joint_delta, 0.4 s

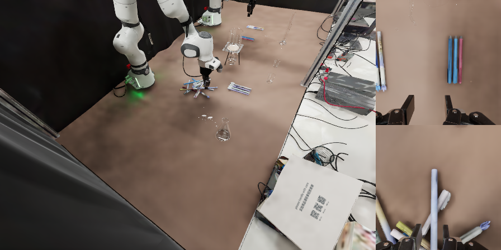R joints 20 14 1 -147 1 162 -24, 421 -361 39, 0 0 -100, 69 -72 0, 30. L joints -3 -20 -9 -158 -4 138 -10, 370 458 181, 0 0 -100, 2 -100 0, 43. Camera 886 -1148 840, -38 45 -81, 82 56 -8

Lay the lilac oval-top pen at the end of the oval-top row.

R501527499516499509500501 L500500500500500500500501
